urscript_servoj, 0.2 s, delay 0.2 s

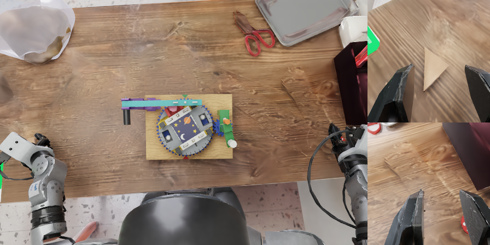R joints 24 -54 -16 3 68 11 8, 231 -401 88, 84 -16 -52, -25 -96 -11, 35. L joints 2 44 12 6 -65 18 43, 244 426 34, 51 65 -56, 79 -61 0, 51. Camera 106 9 737, 24 -1 -97, -5 -100 0
servoj([0.4181, -0.9434, -0.2710, 0.0585, 1.1793, 0.1900, 0.1318]) # right
rq_move(144) # right
servoj([0.0328, 0.7652, 0.2134, 0.1042, -1.1281, 0.3121, 0.7473]) # left
rq_move(92) # left

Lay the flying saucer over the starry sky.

servoj([0.4878, -0.8880, -0.3580, 0.1463, 1.1578, 0.1845, 0.1383]) # right
rq_move(141) # right
servoj([0.0357, 0.7654, 0.2113, 0.0994, -1.1199, 0.3087, 0.7496]) # left
rq_move(88) # left
